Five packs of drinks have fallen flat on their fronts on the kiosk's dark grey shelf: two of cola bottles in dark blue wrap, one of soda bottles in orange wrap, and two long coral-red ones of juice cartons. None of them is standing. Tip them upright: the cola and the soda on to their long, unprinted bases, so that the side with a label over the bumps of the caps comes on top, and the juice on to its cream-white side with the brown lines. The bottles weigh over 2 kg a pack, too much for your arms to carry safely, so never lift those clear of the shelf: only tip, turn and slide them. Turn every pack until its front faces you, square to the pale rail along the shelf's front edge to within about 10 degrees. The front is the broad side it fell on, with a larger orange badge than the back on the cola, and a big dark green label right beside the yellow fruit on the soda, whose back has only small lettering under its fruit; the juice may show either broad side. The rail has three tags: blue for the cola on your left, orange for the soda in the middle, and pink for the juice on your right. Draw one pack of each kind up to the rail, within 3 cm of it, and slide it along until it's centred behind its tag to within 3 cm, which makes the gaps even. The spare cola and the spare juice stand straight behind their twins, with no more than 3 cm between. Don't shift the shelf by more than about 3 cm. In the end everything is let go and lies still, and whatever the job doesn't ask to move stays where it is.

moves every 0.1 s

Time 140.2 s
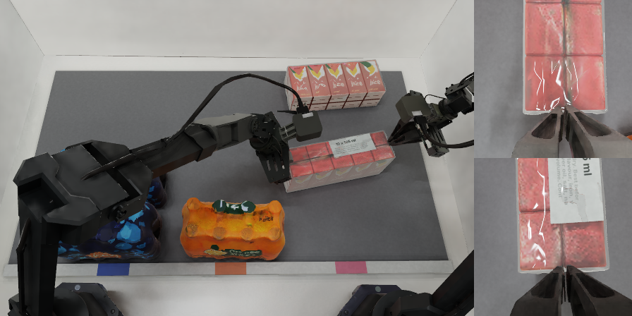C565 R593689348451587491482501598000 L532687334549587509518500402000

R502499496 L495511498
R501497498 L496509499
R500495501 L495508500
R500495501 L495507500
R500494502 L496507500
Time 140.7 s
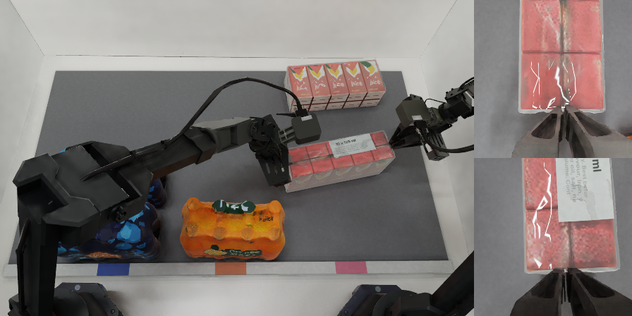C565 R594690346451587491482501598000 L532688333549587509519500402000

R500494502 L496507501
R500495502 L496506502
R500496501 L496506502
L496506502
L497505501
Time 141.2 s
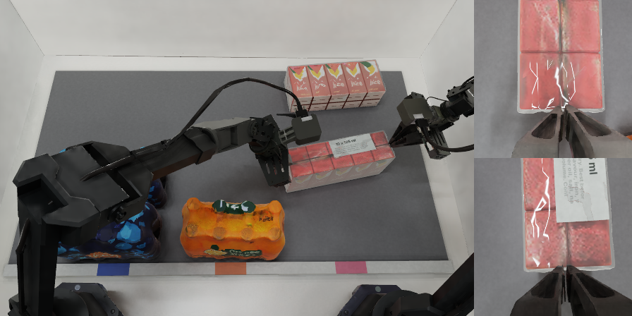C565 R594688346451587492482499598000 L532688333549587509518500402000

L497505501
L497505501
L498503502
L498503501
hold
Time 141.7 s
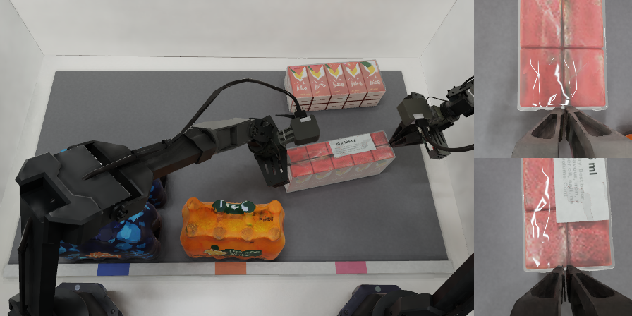C565 R594688346451587492482499598000 L531689333548587508518499402000

hold
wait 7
R503494501 L495494500
R505489502 L490487500500499500500
R504487506494510497540 L490483502
R503487510489522493540 L495478504
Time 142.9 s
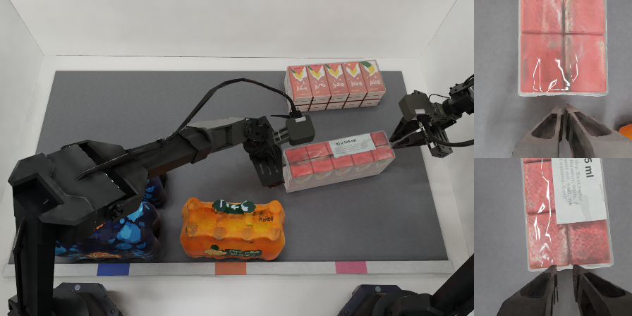C565 R594686346451587490486503599011 L528689333547588507519498402000

R500488512484533490540 L497477504
R497487514481538488537 L498476503
R494486515481541487524 L498476503
R493486515481542486510 L499476504
R493486515482543486500 L500476503
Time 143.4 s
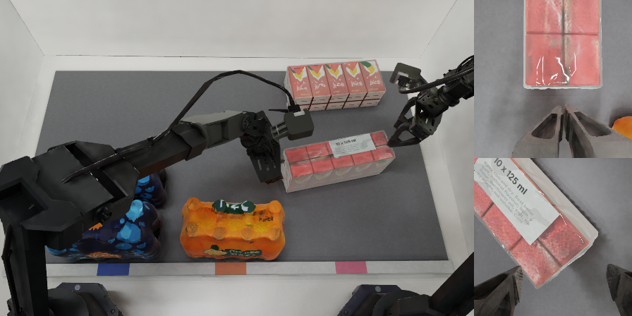C565 R593682349462592488555533576067 L526684333546588507519498402000

R493486514483543486500 L501476504
R492487514484544486500 L502476505
R492488514485544485500 L502476505
R491489514486544485500 L503475505502500497500
R491490514487545485500 L504476506502499497500
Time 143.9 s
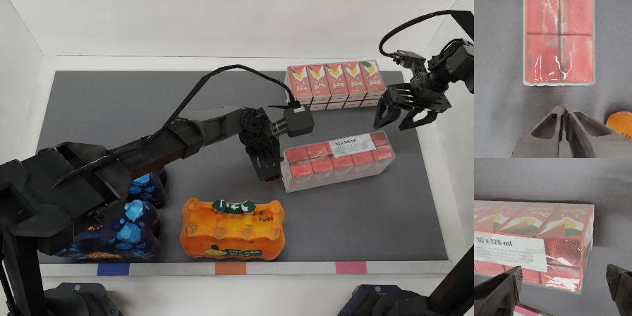C565 R588678351473595484596529506067 L526680333546589506518497402000

R489492513488545486500 L504477505502499497500
R489492512488546485500 L505476505502500497500
R488495511488546485500 L505476505503500498500
R487497511489546485500 L505476505503499498500
R486500511489546485500 L506476505503499498500
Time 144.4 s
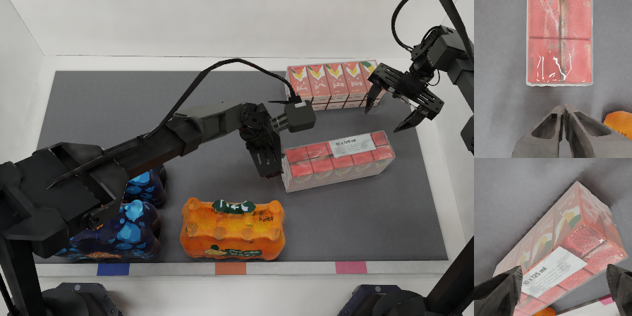C565 R582675354481596481574501432067 L526677333546589506519497402000

R485504510489547485500 L506476504503500497500
R485505509489548484500 L506477503503501497500
R485506509489548484500 L507476503503500497500
R485506508490548483500 L507476503502500497500
R484506507491548483500 L507476502503500498500
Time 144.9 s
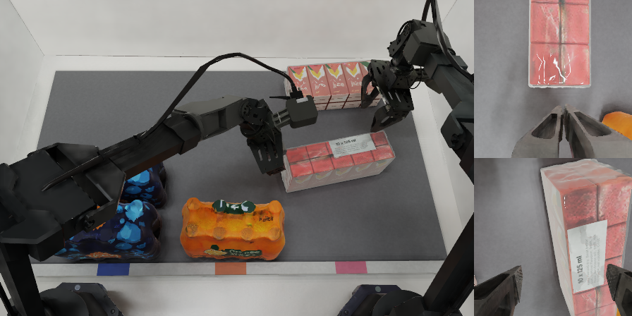C565 R575676356487596476500475403067 L526674333546588506520497402000

R483507507491548483500 L506476502503500498500
R484507507491548482500 L506475503503500497500
R483508507492548482500 L507476501503500497500
R483508506492548481500 L507476501503500498500
R485508506493546482500 L507475501503501498500
